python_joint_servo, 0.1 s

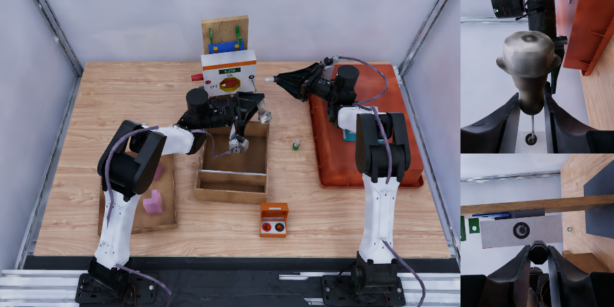R joints 2 137 91 42 -50 89, 576 -131 144, 61 79 -5, -7 -2 -100, 18. L joints -27 128 76 51 55 91, 470 -56 165, 15 -99 -1, 1 1 -100, 24. Camera -164 10 947, 51 2 -86, 1 -100 -1
right.servo_j([0.041, 2.398, 1.586, 0.733, -0.878, 1.554])
right.gripper.move(0.018)
left.servo_j([-0.463, 2.234, 1.330, 0.893, 0.968, 1.591])
left.gripper.move(0.024)

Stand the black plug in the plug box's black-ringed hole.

right.servo_j([0.029, 2.134, 1.374, 0.654, -0.894, 1.442])
right.gripper.move(0.000)
left.servo_j([-0.495, 2.179, 1.255, 0.908, 0.935, 1.583])
left.gripper.move(0.000)
